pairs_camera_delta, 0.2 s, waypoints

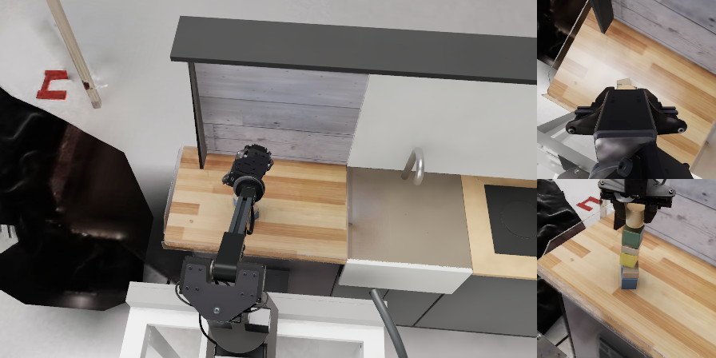R -46 -6 989, -17 14 98, 92 -34 21, 27. Camera 995, 0 -51 -86

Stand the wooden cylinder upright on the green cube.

position x=-4 y=+4 z=+6 rotation rx=+0.2 ry=-0.7 rz=-1.0 grip=-11
